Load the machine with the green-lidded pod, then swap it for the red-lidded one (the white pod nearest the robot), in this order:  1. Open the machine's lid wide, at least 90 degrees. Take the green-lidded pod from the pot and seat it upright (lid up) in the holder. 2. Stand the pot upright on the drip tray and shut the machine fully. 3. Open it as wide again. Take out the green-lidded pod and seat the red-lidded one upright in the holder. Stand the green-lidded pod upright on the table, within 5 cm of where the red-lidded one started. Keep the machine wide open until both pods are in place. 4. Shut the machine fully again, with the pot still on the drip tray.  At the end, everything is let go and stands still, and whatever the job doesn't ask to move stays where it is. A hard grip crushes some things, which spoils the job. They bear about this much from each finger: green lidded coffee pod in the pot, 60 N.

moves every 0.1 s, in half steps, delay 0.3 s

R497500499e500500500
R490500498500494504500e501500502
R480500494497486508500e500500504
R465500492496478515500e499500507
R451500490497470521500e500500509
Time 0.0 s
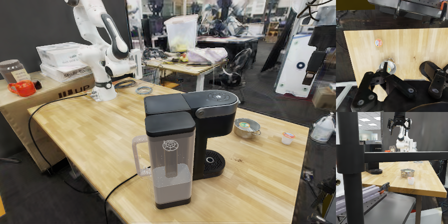C530 R618553384495600495433494426089e669446285

R442500490497462526500e500498513
R434498491499458531500e499498516
R427496495501454535500e500498518
R423494497505450538500e499498521
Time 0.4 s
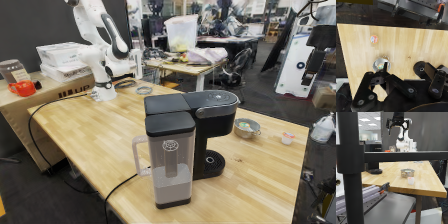C530 R613553382490599493442488420089e669446286

R420490498508448540500e497498521
R419488501511448541500e495498522
R419486503513450542500e495498522
R423484505515450541500e495498522
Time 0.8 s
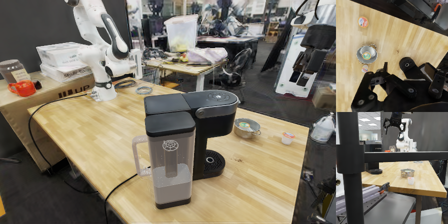C530 R604552380478597488461480410089e669446287

R426482508520454542500e493498523
R430480511521456539500e493498523
R435480513522462536500e492498521
R441480515523466534500e492498521
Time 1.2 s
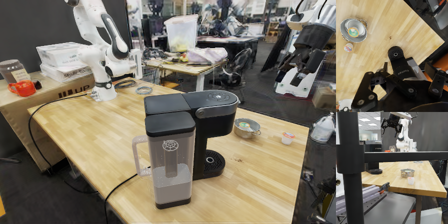C530 R591551377460590484493480402089e669445289

R449482518521470530500e493498519
R458484518519476526500e492498517
R467486518517482521500e493498514
R475490518513488514500e494500512
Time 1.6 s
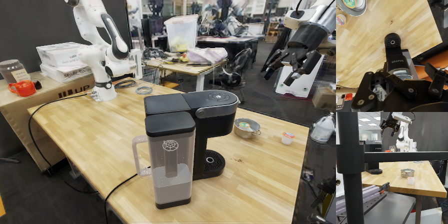C530 R582548377448584483515489402089e668445291

R482492517509494509500e495500509
R488492517507498506500
R490494516505498506500
R492494515504500505500
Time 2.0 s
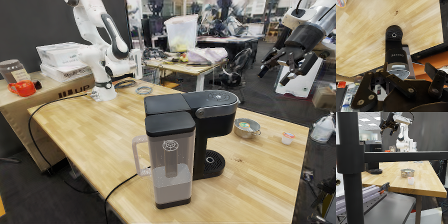C530 R579547377443580482525497403089e668445293

R492494515504500505500
R493496514
R495498509
R498500505
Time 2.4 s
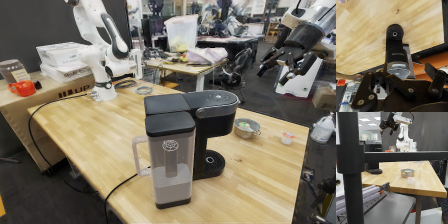C530 R578547378441579483526498403089e668445293

hold
hold
hold
hold
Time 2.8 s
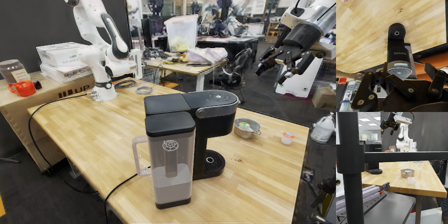C530 R577546379441579484526500403089e668445294

R481520492500502504460
R462540485498506510460
R441572473495510513460
R429596463496512515460
R432598464496510511460
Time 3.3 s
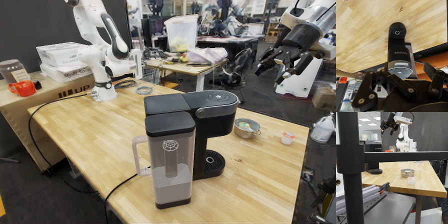C530 R575546379439578485525501403080e667445295

R439588469497508508460
R446566479497504504460
R451548486499502503467
R462526494500500500477
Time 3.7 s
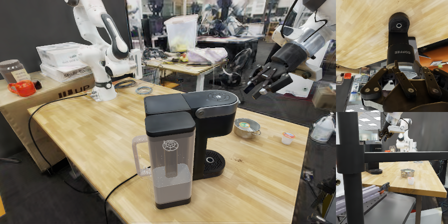C530 R565556375432572487520500402043e661445299

R469508499502500499488
R478488501
R487474502
R496456500
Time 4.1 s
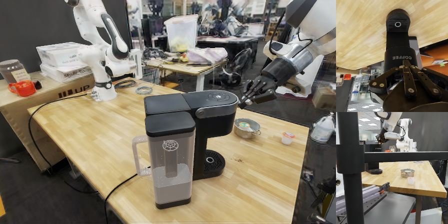C530 R558565372430571487518499402001e652445304

R501444497500502496500
R500424491500502491500
R498410487499502489500
R490398485500502487500
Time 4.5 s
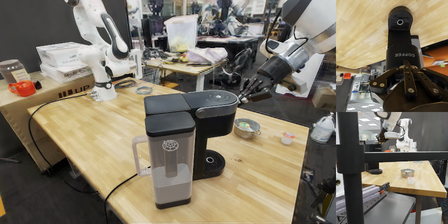C530 R555564373431571487519501402000e652445304

R486396484501502484500
R485410483501502484500
R485426483499502485500
R491454482497502488500
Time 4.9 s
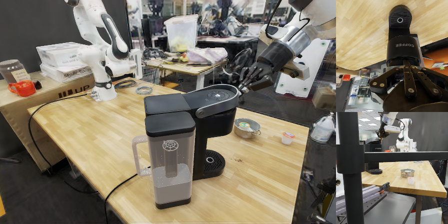C530 R554556373434574488519501402000e656445301

R500476482496502491500
R508492483495500494500
R511498481493500494500
R511498481493500494500
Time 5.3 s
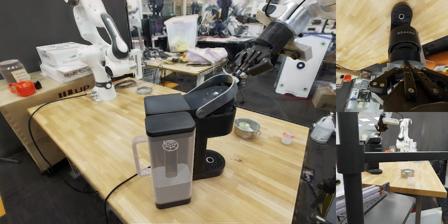C530 R551544373439579491518503402000e660445297

R511498481493500494500
R510498484496500495500
R507496486
R506494493
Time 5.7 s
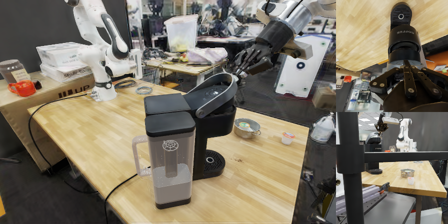C530 R551543373439579491518502402000e660445297

R505496497
R507498501
R504500500
hold
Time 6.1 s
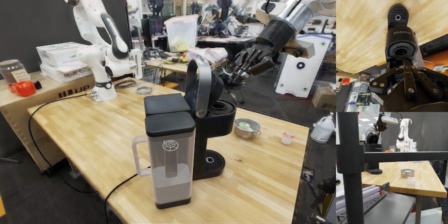C530 R551543371441580489518500402000e661445296

hold
hold
hold
hold
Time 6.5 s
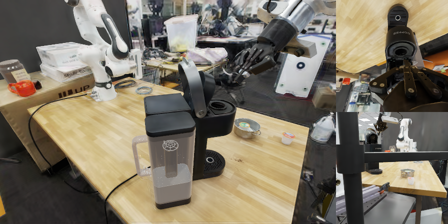C530 R552543371441580489518500402000e661445296

hold
R523516520502500495540
R548530537502500490540
R572560568503500483540
R583586591502500477540
R585604606503498474540
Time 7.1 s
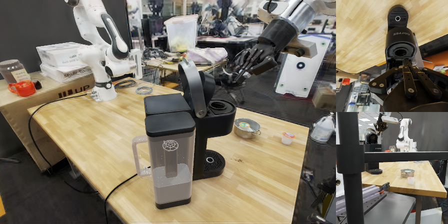C530 R552543371441580489518500402003e661445295

R583616614502496472540
R577618621502496472535
R573618627504494471526
R574618629504494471516
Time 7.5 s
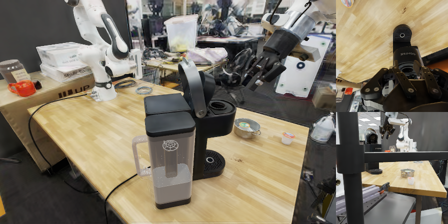C530 R567553382450586492516501401047e658445299

R573618631504494471506
R575618630504494471500
R576620632506494471500
R566608621505496473500
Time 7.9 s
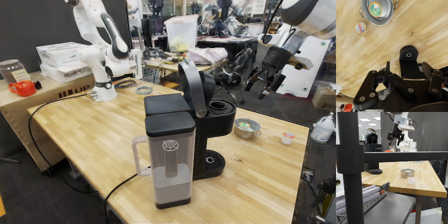C530 R580569397462592494516500401079e647447310

R556596609507496477500
R531568580506494484500
R514542558505494491500
R501522539505494496500
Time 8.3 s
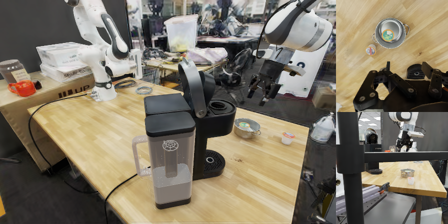C530 R592584412474596494516498401078e637452322

R497510530505496497500
R499506525504496498500
R499508521
R500510518
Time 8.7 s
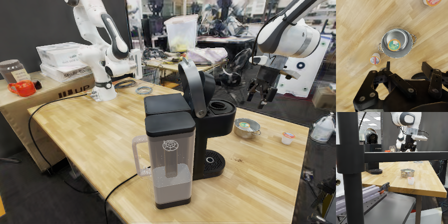C530 R595590417479598494517498401078e631456328

R502510513
R500508509
R499504503
hold
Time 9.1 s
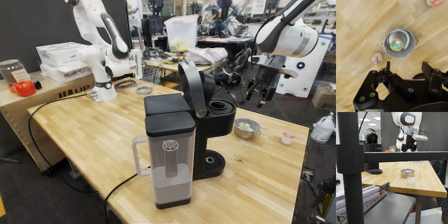C530 R595590420480598495518499402078e631457329

R497498499
R496496497
R496496497
R498496496
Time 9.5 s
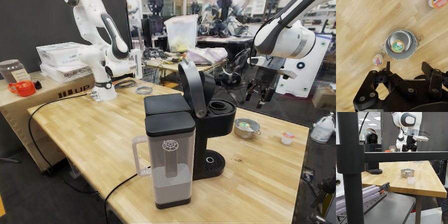C530 R595591421480598495519499402078e630458330

R498496496
R498496496
R498496496
R498496496
R497510499501516502494
R498522501501532502494
R497542504502552499500
R498558505501566497500
R497570508498576496500
R499576512498578496500
R499576516498580496500
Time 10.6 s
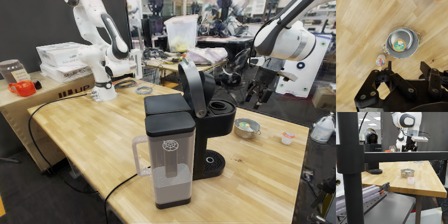C530 R594593421478597499503500400072e628459330

R499576516498580496500
R497574517498580496500
R495574518500580496500
R496566520500572496500
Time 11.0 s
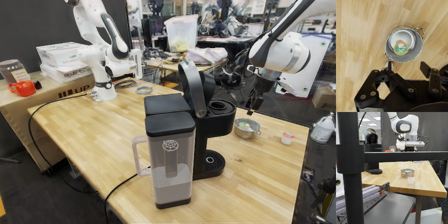C530 R593601423479597507466499406072e623462331

R494560520500562496500
R496542520500542496500
R500528518501526497500
R501516517501516497500
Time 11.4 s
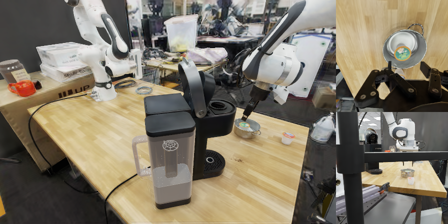C530 R592610423483598513435499424072e616467333

R502510513502510499500
R501508511500508500500
R499510507
R499510507
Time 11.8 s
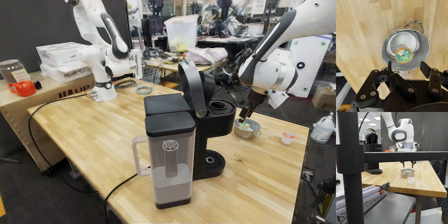C530 R592613425486598515426500433072e613470334

R500510504
R502508504
R501504502
hold
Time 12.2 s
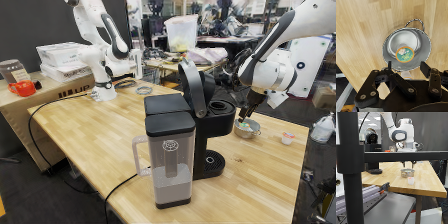C530 R592614425486598516424500435072e612471334

hold
hold
hold
hold
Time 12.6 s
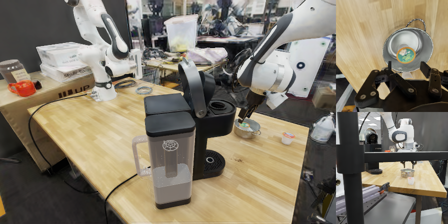C530 R592615426487598516424500436072e612472335

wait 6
R501506497
R502514495
R501518493
R504522494
R507524492
R510526493
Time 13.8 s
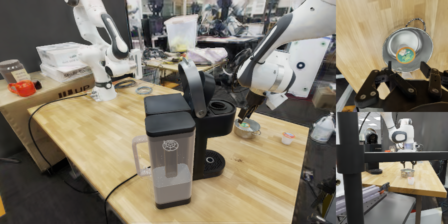C530 R592615426486598515423499436072e612472335

R510528493
R511528495
R511526495
R511524495
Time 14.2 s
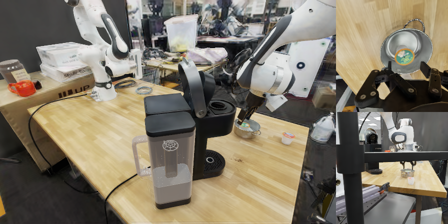C530 R592617425485598515423498436072e612472336

R509522496
R509520496
R509518496
R507516497
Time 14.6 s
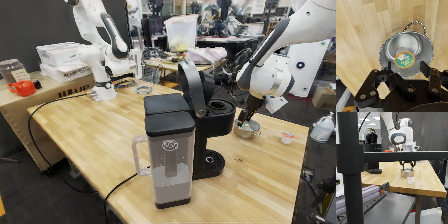C530 R592619424486598515423499437072e612473337

R508514498
R508512498
R508512498
R508512498
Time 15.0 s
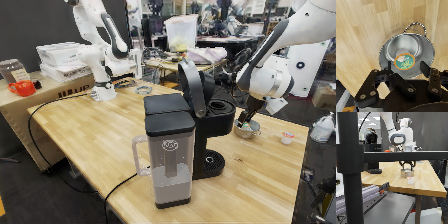C530 R592620424486598515423499436072e612474337

R506510499
R504508500
hold
hold
hold
